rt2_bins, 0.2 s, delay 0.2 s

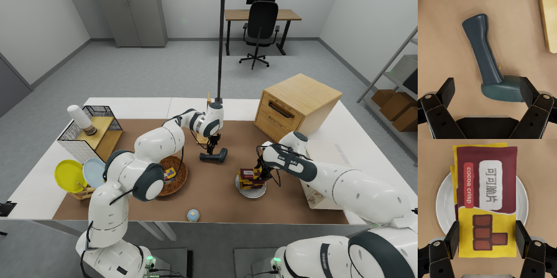R 397 -250 103, 0 33 -94, 100 -1 0, 66. L 569 0 105, -2 2 -100, 93 -38 -3, 87. Camera -81 17 964, 65 1 -76, 1 -100 -1

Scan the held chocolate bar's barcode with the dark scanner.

0 128 128 129 128 128 128 178 128 128 128 128 128 128 1
